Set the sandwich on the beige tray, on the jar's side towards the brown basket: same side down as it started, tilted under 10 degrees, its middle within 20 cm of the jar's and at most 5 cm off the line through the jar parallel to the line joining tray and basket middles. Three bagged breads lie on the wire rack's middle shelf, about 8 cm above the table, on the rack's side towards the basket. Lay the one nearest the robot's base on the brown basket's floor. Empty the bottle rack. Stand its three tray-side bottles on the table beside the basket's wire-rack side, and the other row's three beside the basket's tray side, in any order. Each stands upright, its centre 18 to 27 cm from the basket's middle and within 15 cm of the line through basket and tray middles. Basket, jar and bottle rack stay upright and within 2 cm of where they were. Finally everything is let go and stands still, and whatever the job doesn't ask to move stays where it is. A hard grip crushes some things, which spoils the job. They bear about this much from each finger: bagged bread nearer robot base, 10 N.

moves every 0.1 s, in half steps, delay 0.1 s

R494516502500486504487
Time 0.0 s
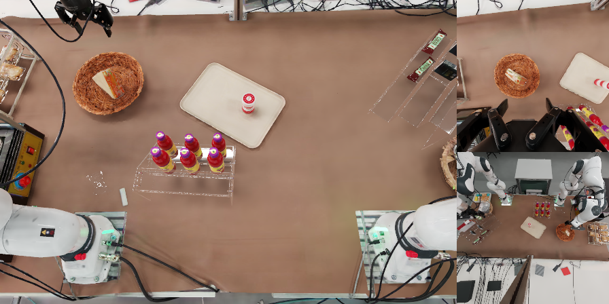C570 R389672409499600493600500493089e379588296

R488530504500474508487
R484544507500466510489
R484544509500462510500
R482542507500462510500
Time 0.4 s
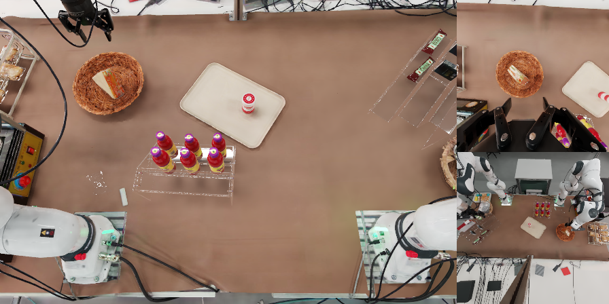C570 R387679410496600492599505514076e379589297

R482544507500464512500
R482544507500462512500
R482544509500462512500
R482546507500462510500
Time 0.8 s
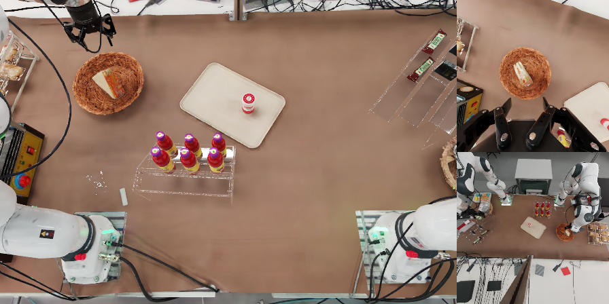C570 R382689411490599489589514544076e380592303

R482550507500462510500
R482558505500464510500
R480564505500466510500
R488538504500482506500
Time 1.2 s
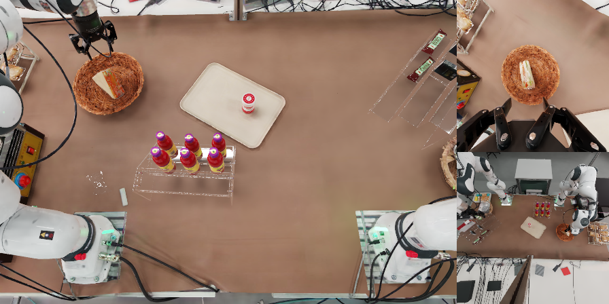C570 R379701412487598485572520566076e381596307

R490532500500490504500
R490528498500490504500
R488542496500490504500
R494532502500494502500
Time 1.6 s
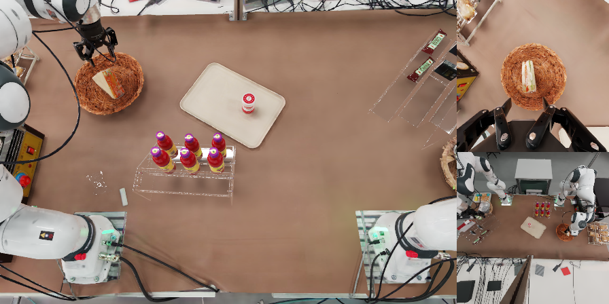C570 R377709411486598483567522571076e381598310

R496518500
R496512498500498502500
R496518496
R496520498
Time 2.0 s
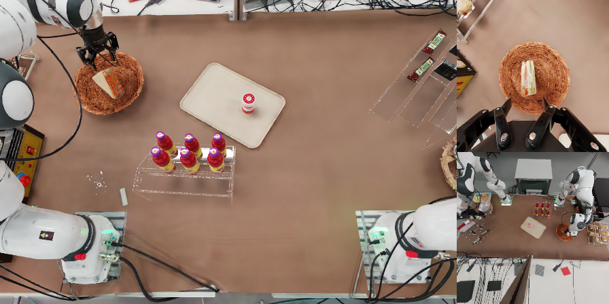C570 R376713411485597483566523572076e381599312

R496514500
R496512500
R496514500502498500500
R496514500
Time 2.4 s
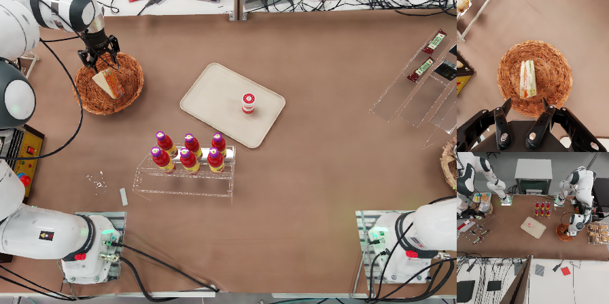C570 R376715410485597483565523572076e381600312

R498506500
hold
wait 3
R494522498500504500500
R490540496500506500500
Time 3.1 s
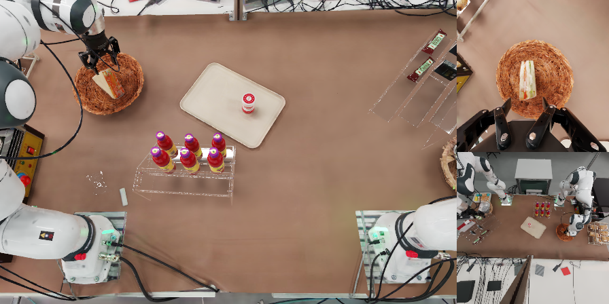C570 R375717410485597483566522572076e381600313

R488542498
R490530500
R494520498500502500500
R494524496
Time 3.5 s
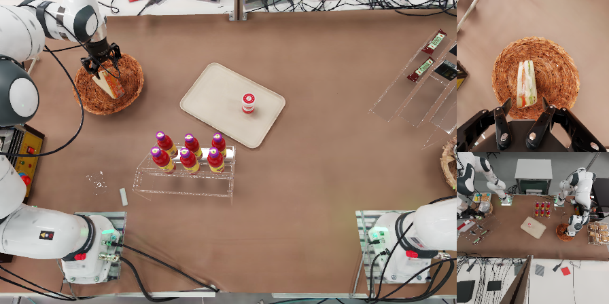C570 R374724409485597483567522571076e381602315

R494526498
R494518500
R496512498500502502500
R496514498
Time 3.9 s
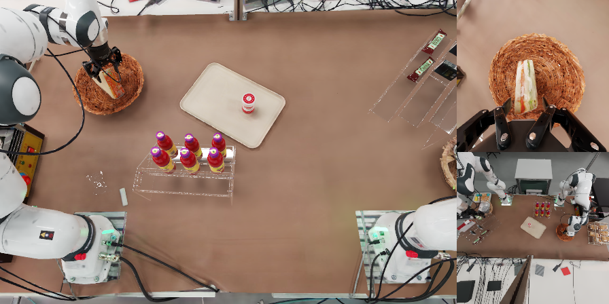C570 R373728409485597483567523571076e381603316

R496510500
R496510500
R496508500
R498508500500502500460
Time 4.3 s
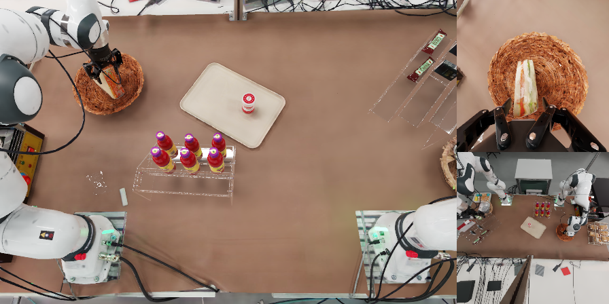C570 R372730409484597483567523570076e381603316

R498506500500502500460
R498502500500500500460
R498500500500500500460
R498500500500500500460
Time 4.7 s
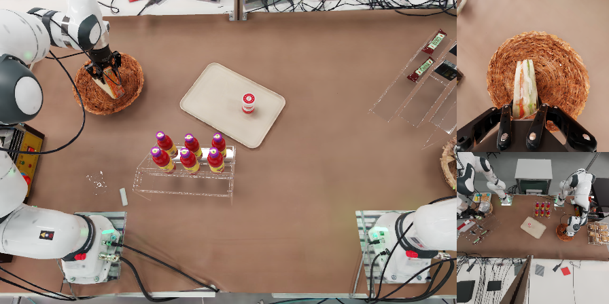C570 R372730409484597483568523570043e381603316

R498502500500500500460
R498502500500500500460
R500502500500500500460
R502456498500500500460
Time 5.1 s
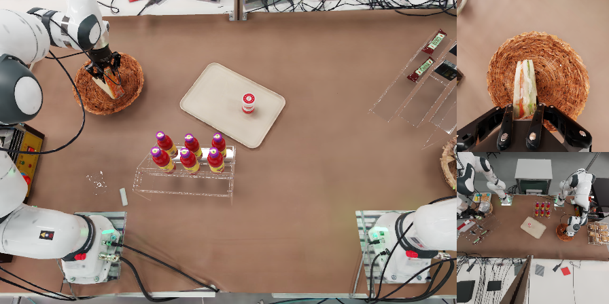C570 R372730409484597483568523570041e381602315

R504412498
R536394491500496500490
R569418487500494500490
R587474487498494500490
